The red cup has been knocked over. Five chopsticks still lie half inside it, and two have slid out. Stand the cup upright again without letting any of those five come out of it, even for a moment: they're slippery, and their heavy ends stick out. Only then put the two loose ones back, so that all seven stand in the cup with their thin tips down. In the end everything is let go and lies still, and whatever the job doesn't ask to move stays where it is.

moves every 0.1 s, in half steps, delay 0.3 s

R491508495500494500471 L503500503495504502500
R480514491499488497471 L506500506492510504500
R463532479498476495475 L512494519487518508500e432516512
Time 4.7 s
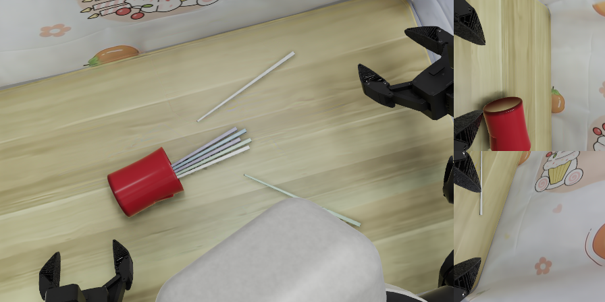C579 R554723336451557566580499560093e587715221 L434758260482557580598500521093e462687131

R448540473498466493488 L515494522480524510500e416528523
R469534479495480496500e544482494 L513486524489518507500
R469532481497478497500e548480502 L513486524491516507500
R458538475498470493500 L519498519482522509500
R469534479495478496500 L511490523489516507500
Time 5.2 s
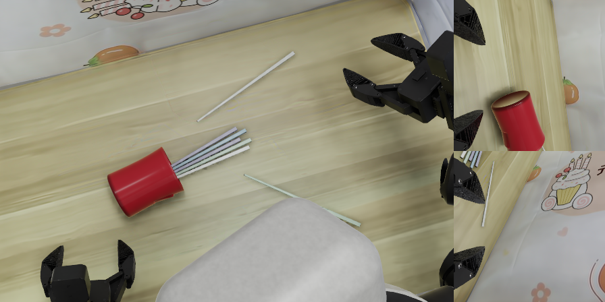C579 R546728333442558557568497573064e591714220 L436759261488566574599507509093e451690134

R466532477497478497500 L512486525489516507500
R454538475498470495500 L519496519482522509500
R466532477495478496500e531486519 L512486525491518507500
R466528482498478495500e531488526 L513490524489518507500
R455536476500470494500 L521496520480522508500
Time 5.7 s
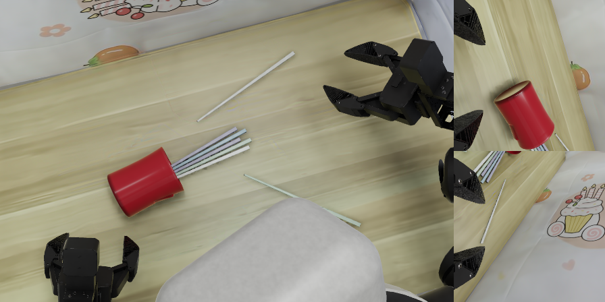C579 R537735328434561543551495586064e599710222 L439759264494576565599513493093e440698144

R466530482497478497500 L513488524491516507500
R466530482498478495500 L514486528492518506500e447512573
R453534477498470495500 L517498519480524508500e394484598
R466526482499478496500 L496492524490516511500
R467528484499478496500 L495492520483518513500e389460622
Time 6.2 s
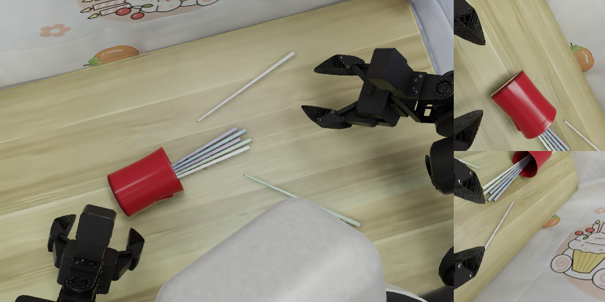C579 R528743323429565527532495595064e605708228 L443758268500583555596517476093e428706162

R455536478498468495500 L496492524476524515500e383440652
R467528484498478495500 L493492521481518512500e407442622
R467526486499478496500 L490492524480520514500e430444628
R455534478500470494500 L493498525478524515500
R469526485499478496500 L502500518486516510500
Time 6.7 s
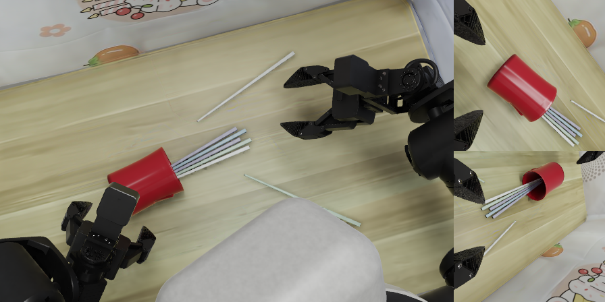C579 R518750317427568509508496600064e607707238 L448758271504589545590517459093e410702184

R467526486499478496500 L506498519486516510500
R457536479498470495500 L514500515480522510500e483444604
R465526484499478496500 L504498518488516509500
R467526486499478496500 L505498517486518510500
R458534481499470496500 L514500513480522510500
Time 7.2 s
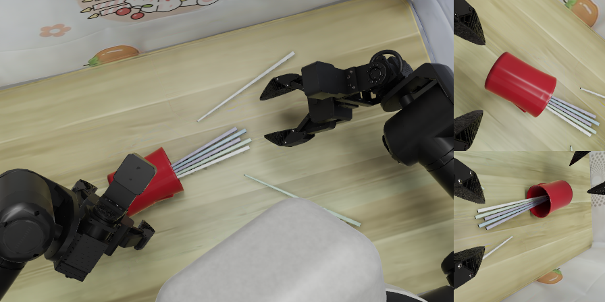C579 R509757312430571492486497599064e605707248 L449757275502596529580516442093e400691209

R467526486499480496500 L508496520487516508500
R470522489499484496500 L502498513489514507500
R469522487499480496500 L505500510487514508500e511448561
R469522487499480497500 L505496515488514509500
R477516492499484497500 L504498512491512507500
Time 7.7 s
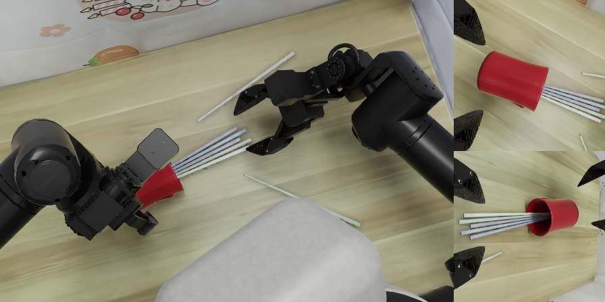C579 R500764308435573478466499594064e598708258 L451757279499599516569512429093e401679229

R489510496499492497500 L506500513488516509500
R496502501 L507498515485518507500
L507496517487516508500
L500496511494510506500
L502498507494508506500e518464527
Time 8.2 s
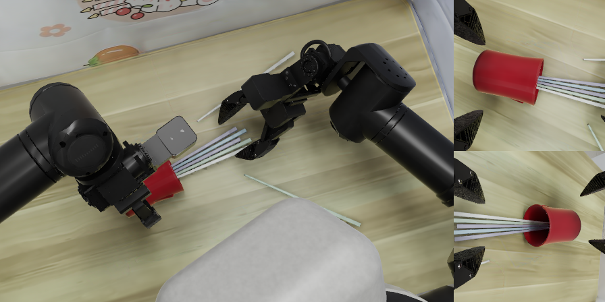C579 R494768305440574469455501589064e593709264 L454757281495600505559507420093e405669242

L502500507492510506500e523462531
L504498514492512506500
L503498510492512506500
L506498508492510506500
L503498503494506504500e521468520
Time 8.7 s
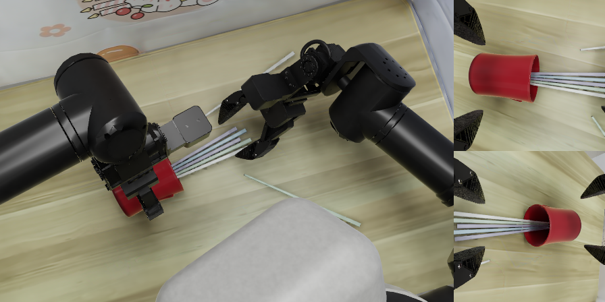C579 R495768305440574469455501589064e593709264 L455756284491600497551502414093e411660252

Le509474512
L493498502
hold
hold
hold
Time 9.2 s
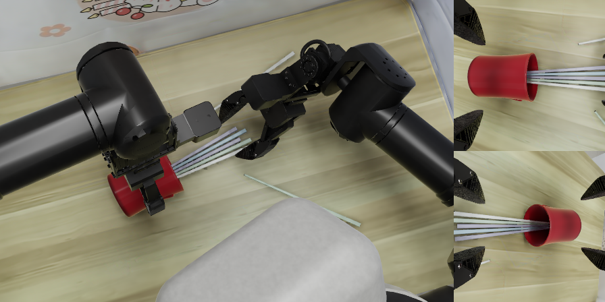C579 R495768305440574469455501589064e592709264 L456756285488599493546500411093e416655256

hold
R494512498 L498520499
R489524496 L498540499
R486534493 L496558494
R487534493 L496558494e509500505
R491524495 L496540492e509484510
R494518498 L488530498
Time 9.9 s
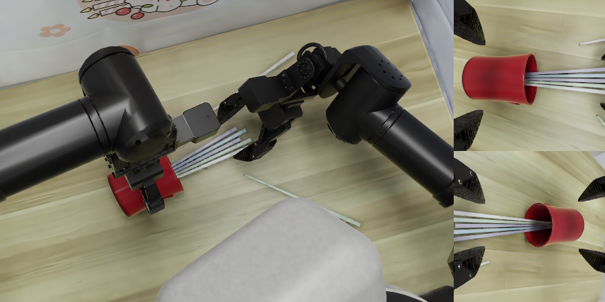C579 R493771305441574469455501589064e591709263 L456761285487599494546500411093e416657256

R496516501 L489530500
R496518499 L495530496
R496512499 L498522495e507494505
R498510499 L499516497e506488506
R499508502 L494512500
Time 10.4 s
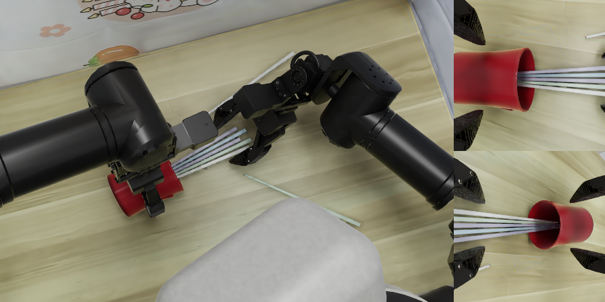C579 R492777304441574469455501589064e589710263 L455770285487599494546500411093e418657257

R499508502 L496512499
R497506501 L498514499
R498506499 L499514497
R498508499 L499514497
R500508500 L499512497
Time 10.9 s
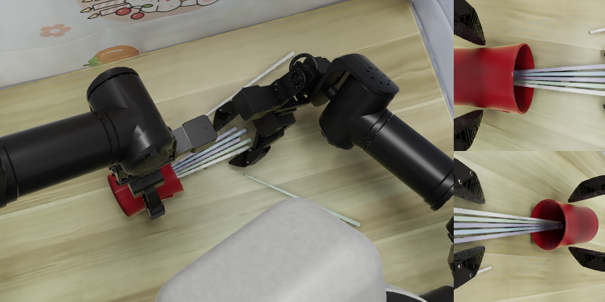C579 R492780304441574469455501589064e588711263 L454774284487599493546500411093e419657258

L499506497
hold
hold
hold
R497502501
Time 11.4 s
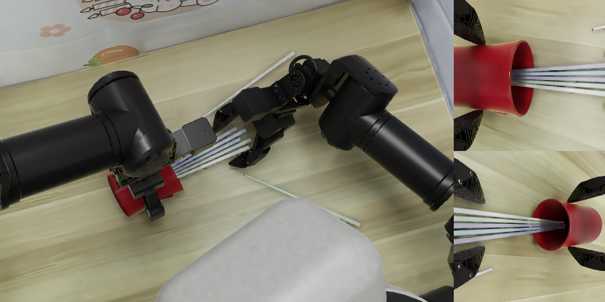C579 R492781304441574469455501589064e588711263 L454776284487599493546500411093e420659258

R497504501
R500506500
R500508500
R500508500
R500508500
R500508500
R500508500
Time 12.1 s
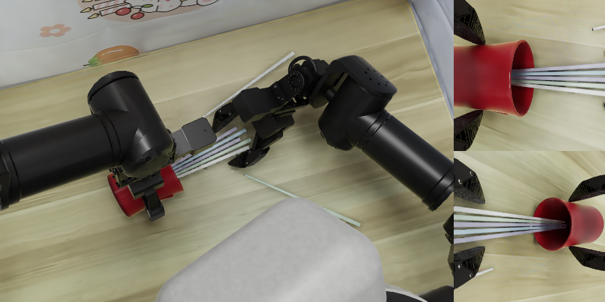C579 R491782304441574469455501589064e587711263 L454776284487599493546500411093e420659258

R500500500
R500500500
hold
hold
R502498501500500500494
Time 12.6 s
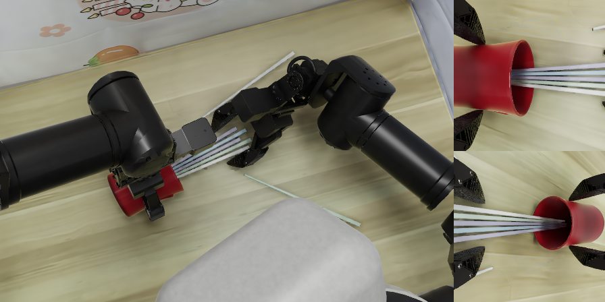C579 R491783304440574469455500589064e587711263 L454776284487599493546500411093e420659258

R504496501500500500494
R504494501500500500488
R504496501500500500488
R503498499499500502488
R503498499499500502488
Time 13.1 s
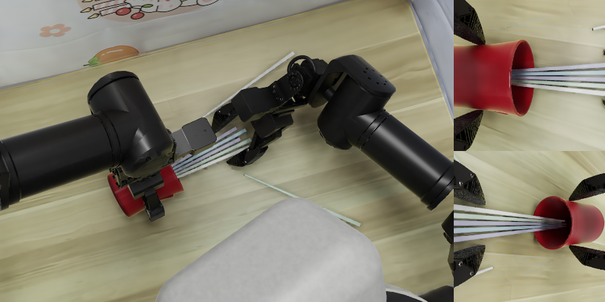C579 R491782304440574469455500589059e587711263 L454776284487599493546500411093e420659258

R503500499500500500488
R503500499500500500488
R501500498500500500488
R501500498500500500488
R500500500500500500488
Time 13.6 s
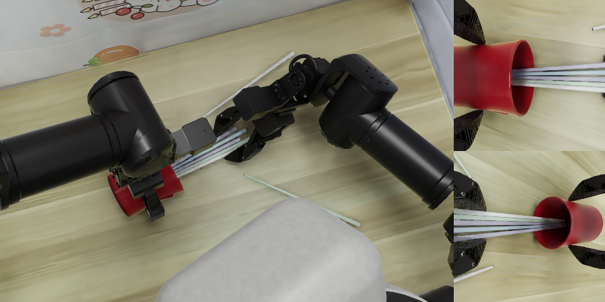C579 R491782304440574470455500589041e587711263 L454776284487599493546500411093e420659258

R500500500500500500488
R500500500500500500494
R500500500500500500494
R500500500500500500494 L500500500500502500460
R500500500500500500504 L500500500500502500460
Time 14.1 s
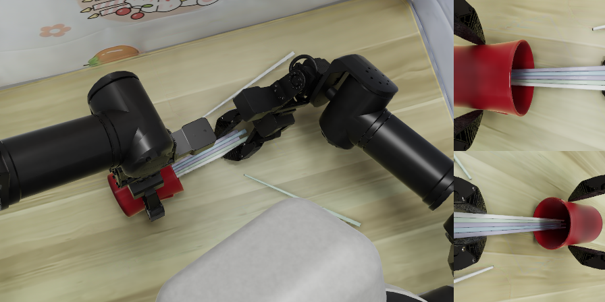C579 R491782304440574469455500589034e587711263 L454776284487599493546500411093e420659258

L500500500500500500460
L499500502500500500460
L499500502500500500460
L499500502500500500460
R500486506501496496500 L502496501505496493490
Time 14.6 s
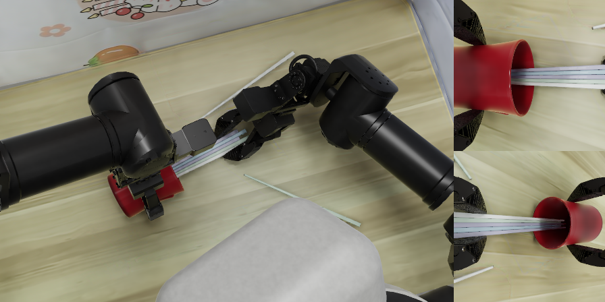C579 R491782304440574469455500589034e587711263 L454777284487599493545500411087e419659258

R500470513505492493500 L504492501507492487490
R491446525510484489500 L506486502511484481490
R488432530512480483500 L509482505515480476490
R485448524510486491500 L504488501510486484490
R481450523511486493500 L506490500510486484490
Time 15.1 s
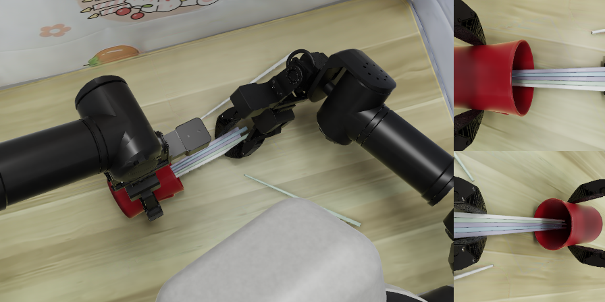C579 R492779305445577468451501587034e587710266 L454776284494600496549500413087e415658255

R486450521512482485500 L516488503516484478490
R475434529516478484500 L511488504519478475490
R474436527515476486500 L512490502519478475490
R475444523515478486500 L513492505521480476490
R475448523518478485500e470454562 L513492505521480476490
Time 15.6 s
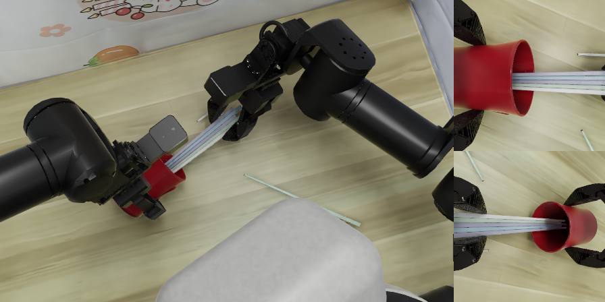C579 R490766311460586468439501579033e581705276 L457773285511599509562500421087e402659242

R474452519518478485500e472448562 L514492503521478478490
R478452520518478485500 L513492505522478478490
R476456513519478488500 L515494505524478479490e480532425
R477462511518480490500 L512496502521480482490
R483474505512486491500e485456537 L510498497512488489490
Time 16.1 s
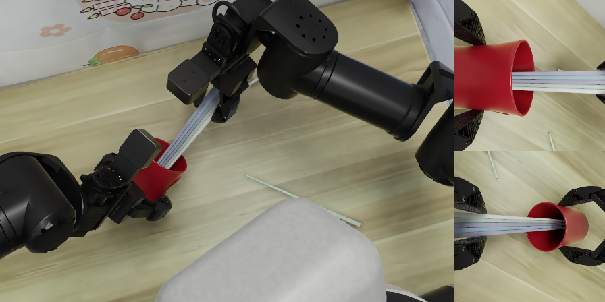C579 R485754315478594474425501566033e573696289 L460771288528591532575500434087e391663225

R484478503511488493500e489450538 L508498501512490491490
R491478507513486492500 L508496507516488491490
R487478502510488495500 L506500500513488492490
R487482502508490496500 L508502496509492493490
R491488501505494498500e497464522 L505500498504496495490
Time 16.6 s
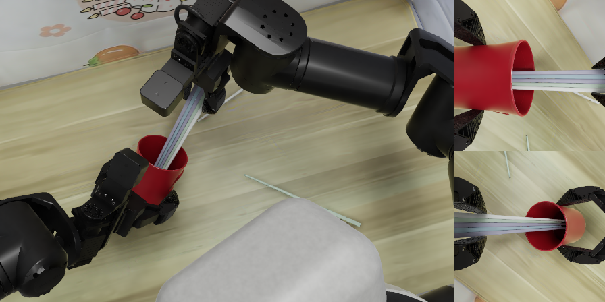C579 R481747317490598483417501555033e567688297 L463769290532580550584500445087e388668212

R493490502505494498500e498458525 L503500499506496496490
R498488506508492496500 L503498503508494496490
R492486499508492496500 L502502501508492496490
R490488499508492496500 L503500503508494494490
R490488499505494498500e492464518 L502502501506496496490
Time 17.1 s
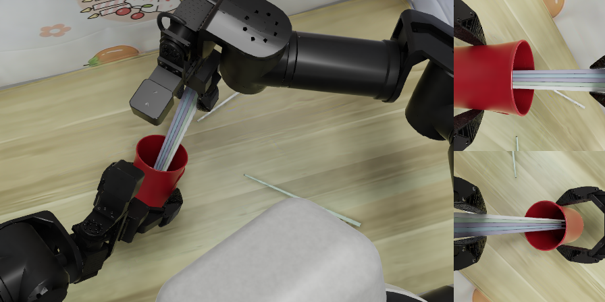C579 R479744317494599488413500549033e565681301 L464769290533574558587500451087e388671208

R496492501e499468516 L499504497
R502492507
hold
hold
hold
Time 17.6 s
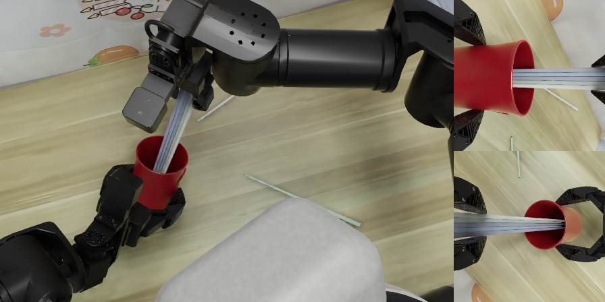C579 R478743317496600492411501546033e563676304 L465769290533570563589499454087e389673206

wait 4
R494494498505494498500 L502498505508494496490
R489488496510490495500 L504498508515488495490
R479482493517484495500 L508504501520484492490
R479480493519480494500e471456515 L513506500523482489490
R479482488522478493500e471448517 L516512497525482488490
R482482492522478493500 L513512498527480488490
